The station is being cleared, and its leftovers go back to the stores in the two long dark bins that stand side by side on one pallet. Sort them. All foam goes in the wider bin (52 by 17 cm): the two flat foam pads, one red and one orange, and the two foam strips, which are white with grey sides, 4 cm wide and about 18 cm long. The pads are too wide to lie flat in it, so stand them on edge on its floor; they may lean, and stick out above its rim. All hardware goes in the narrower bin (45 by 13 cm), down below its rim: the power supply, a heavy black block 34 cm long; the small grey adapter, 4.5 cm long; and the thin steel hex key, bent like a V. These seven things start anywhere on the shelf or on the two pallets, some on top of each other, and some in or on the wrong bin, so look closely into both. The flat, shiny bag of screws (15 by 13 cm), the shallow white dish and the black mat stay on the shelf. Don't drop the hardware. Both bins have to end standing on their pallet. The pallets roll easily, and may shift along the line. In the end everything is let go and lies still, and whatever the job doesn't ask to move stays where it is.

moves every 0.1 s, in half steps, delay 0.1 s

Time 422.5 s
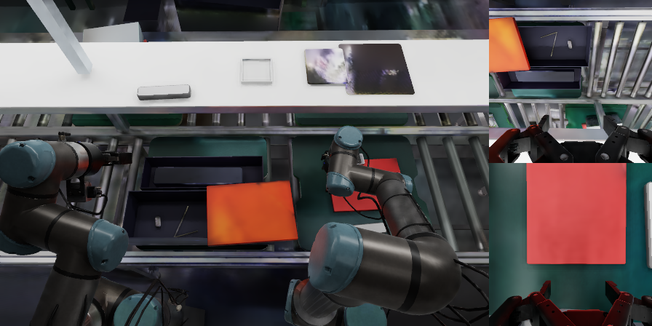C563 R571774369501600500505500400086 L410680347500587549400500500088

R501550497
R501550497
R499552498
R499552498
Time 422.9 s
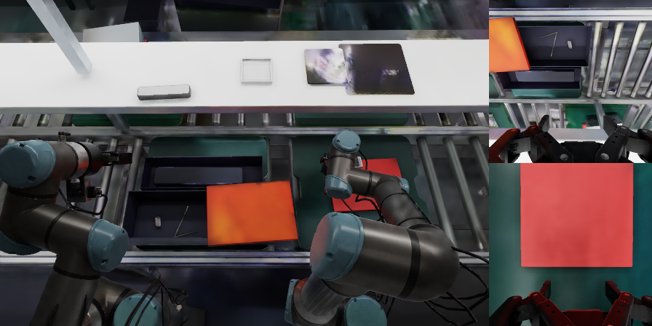C563 R571780369501600500505500400086 L410680347500587549400500500088

R499552498
R499552498
R504544498
R508536498
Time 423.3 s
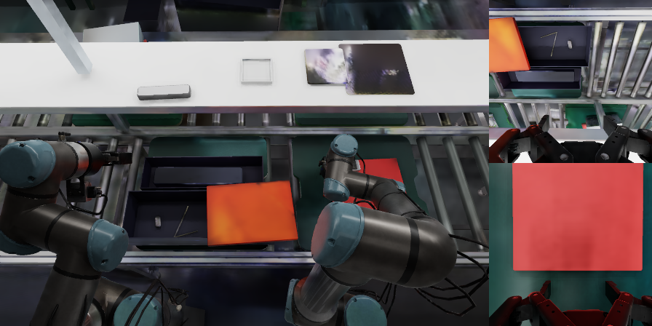C563 R571786369501600500505500400086 L410680347500587549400500500088

R520524500
R530514499
R539508499
R544506500
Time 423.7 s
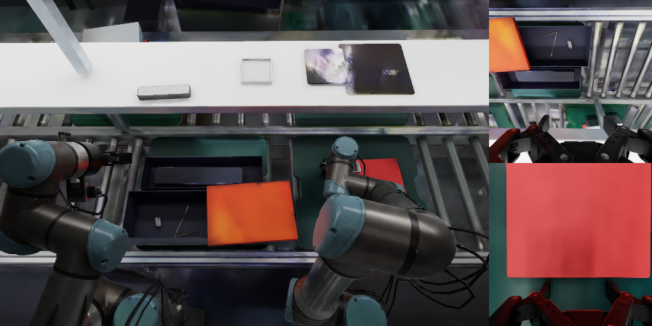C563 R574788369501600500505500400086 L410680347500587549400500500088

R547504501
R548504500
R545502501
R546502503
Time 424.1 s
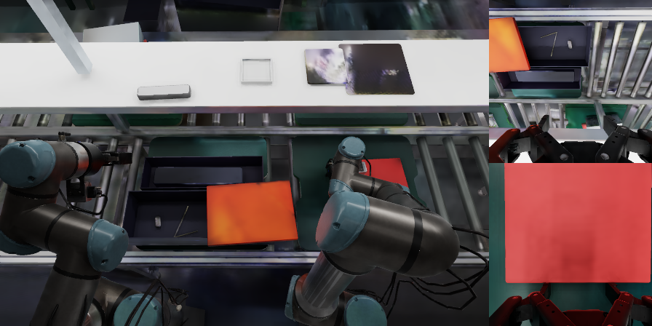C563 R579789369501600500505500400086 L410680347500587549400500500088

R546500503
R547502502
R549502501
R549502501
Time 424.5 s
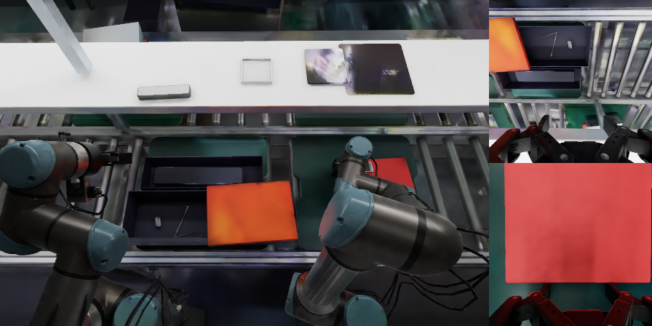C563 R585789369501600500505500400086 L410680347500587549400500500088

R540502501
R540500501
R540500501
R543500502
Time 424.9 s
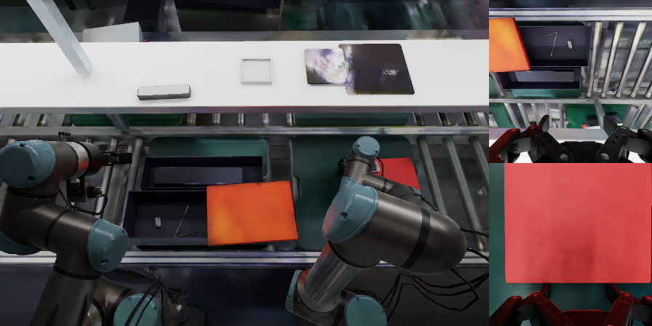C563 R590789369501600500505500400086 L410680347500587549400500500088

R547502502
R547502502
R538502502
R540502501
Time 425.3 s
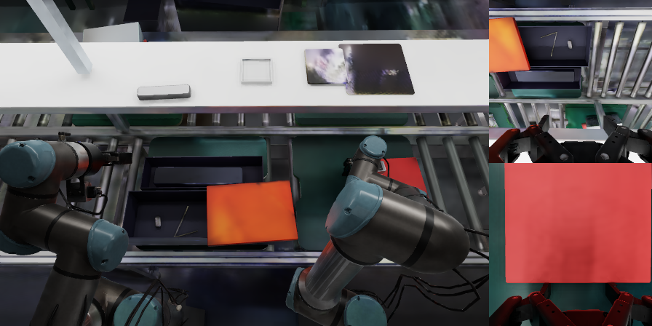C563 R595789369501600500505500400086 L410680347500587549400500500088

R540502501
R540502501
R540500501
R538500502
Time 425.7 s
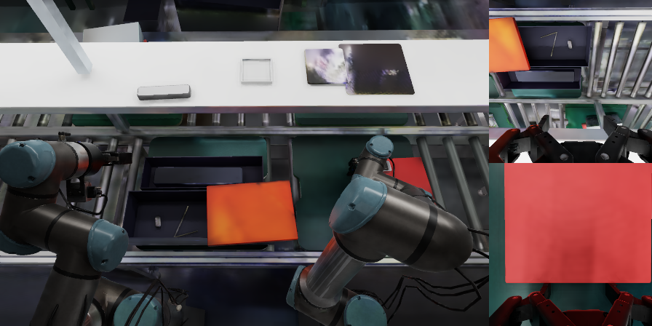C563 R600789370501600500505500400086 L410680347500587549400500500088

R536500501
R531502501
R521490502
R509478500
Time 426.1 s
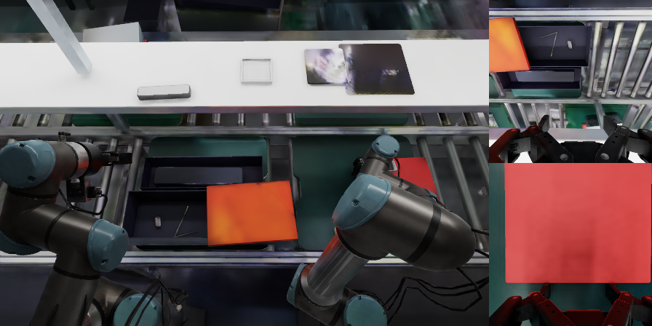C563 R604789370501600500505500400086 L410680347500587549400500500088

R500466500
R496458500
R494454501
R494462501
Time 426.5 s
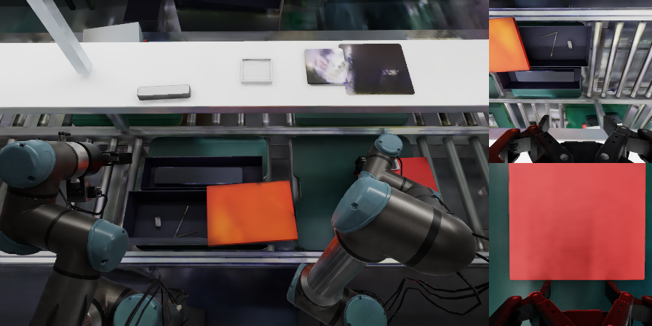C563 R604785370500600500505500400086 L410680347500587549400500500088

R494474501
R496484502
R496492502
R498494501
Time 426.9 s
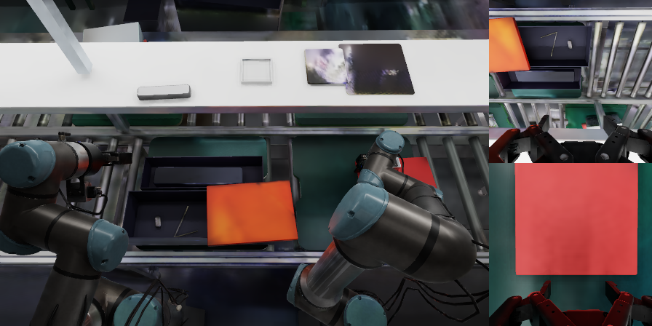C563 R604782370500600500505500400086 L410680347500587549400500500088

hold
hold
hold
hold
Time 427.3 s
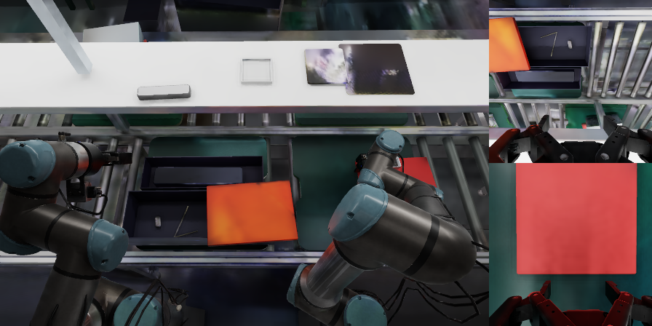C563 R604781370500600500505500400086 L410680347500587549400500500088

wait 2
L510526508496502500500
L541596527486510502500
L581700542469520505500
L576688540471520504500
L601774528459528506500
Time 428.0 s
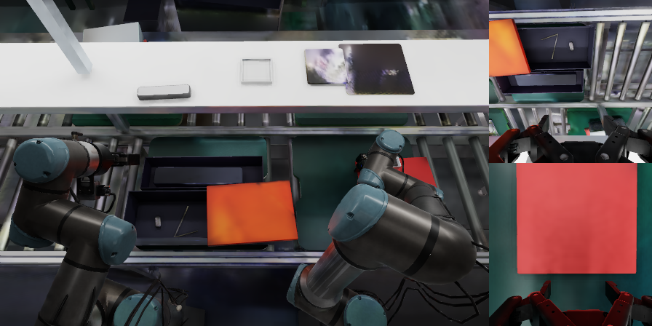C563 R604781370500600500505500400086 L416694351502590543400499505088

L577716513467522504500
L591790482457528507500
L569726477465522505500
L571784439456528509500
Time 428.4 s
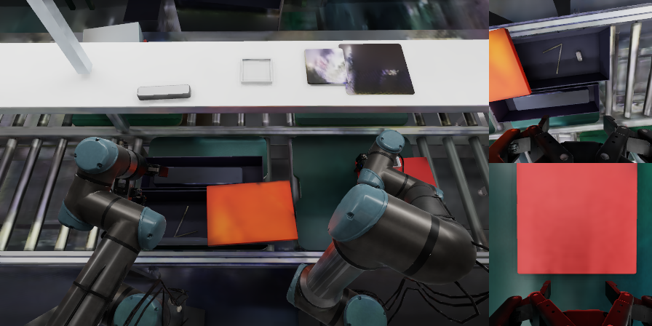C563 R604781370500600500505500400086 L426724352503596528401499515088

L551718443466522507500
L546750408459526508500
L528686423469518505500
L522690404468520506500
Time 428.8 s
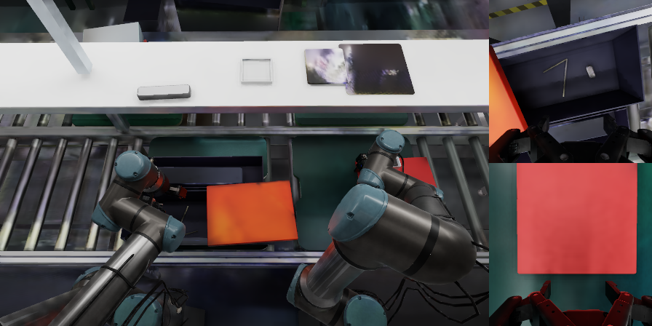C563 R604781370500600500505500400086 L433753344502599512403499525088

L512656411472516506500
L506614431480512505500
L502572453486508504500
L501540473492504502500
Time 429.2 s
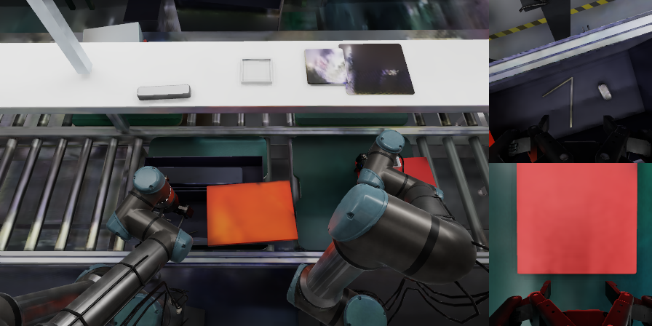C563 R604781370500600500505500400086 L434770335500600501405500531088

L500520487
L501510493
L500504496
hold
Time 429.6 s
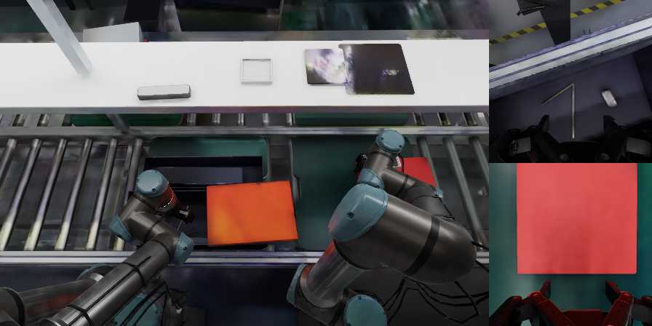C563 R604781370500600500505500400086 L434772333500600500405500532088

hold
hold
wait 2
L501512502501500502482
L503524503501500502482
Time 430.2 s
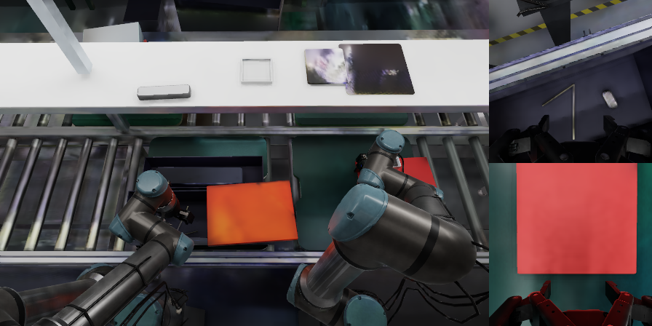C563 R604781370500600500505500400086 L434772333500600499405500532088

L503532503503500501482
L503540503
L503542501500500500486
L501544502500500500493
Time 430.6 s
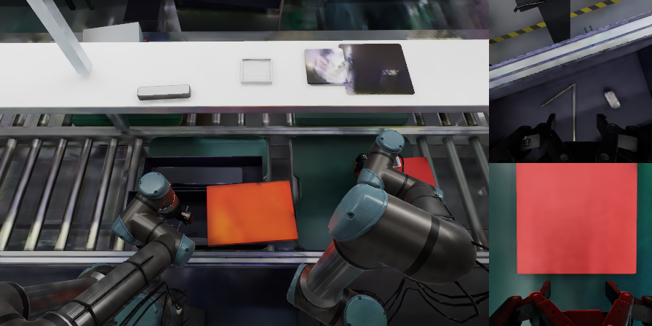C563 R604781370500600500505500400086 L435776333500600500405500532069

L500542500500500500493
L500540500500500500493
L500538500
L500534500
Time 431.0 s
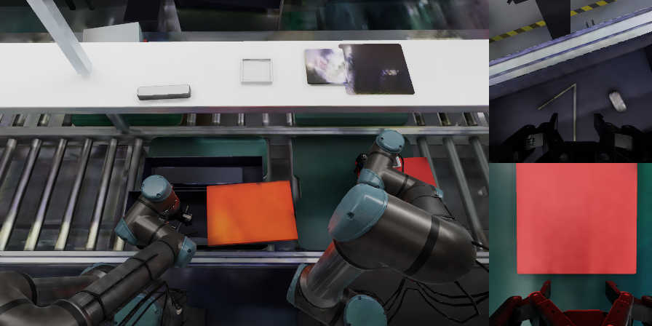C563 R604781370500600500505500400086 L435781333500600500405500532062

L500530500
L500526500
L500524500
L500522500
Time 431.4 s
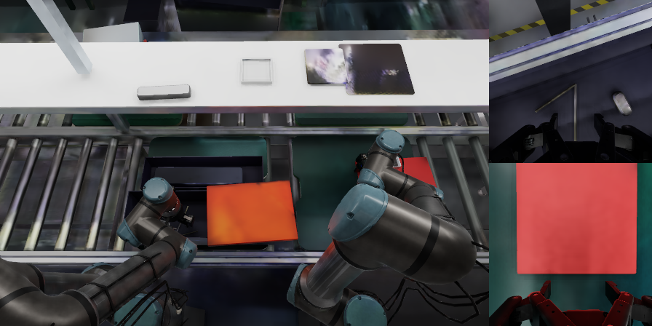C563 R604781370500600500505500400086 L435785333500600500405500532062

L500516500
L500510500500500500460
L500506500500500500460
L500504500500500500460
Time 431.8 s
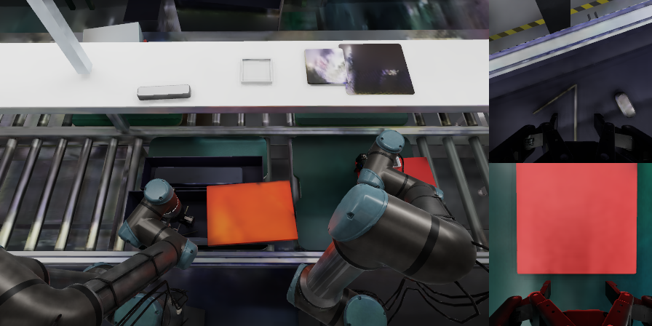C563 R604781370500600500505500400086 L435786333500600500405500532062

hold
L500502500500500500460
L500500500500500500465
L500500500500500500478
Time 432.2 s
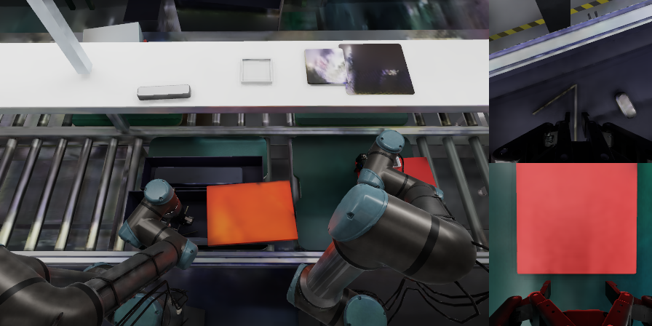C563 R604781370500600500505500400086 L435787333500600500405500532022

L500500500500500500478
L500500500500500500488
hold
hold
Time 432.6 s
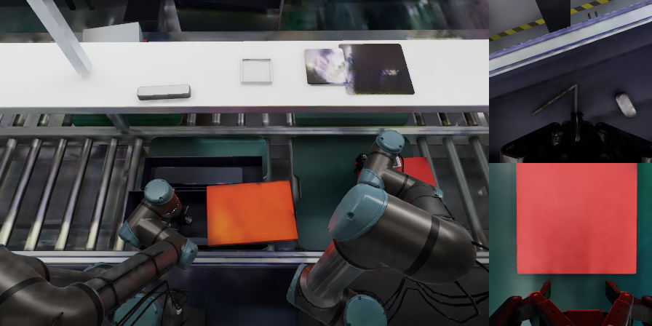C563 R604781370500600500505500400086 L435787333500600500405500532004

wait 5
L500488500
L500476500
L500464500
L502462504
L502470504
L502480504
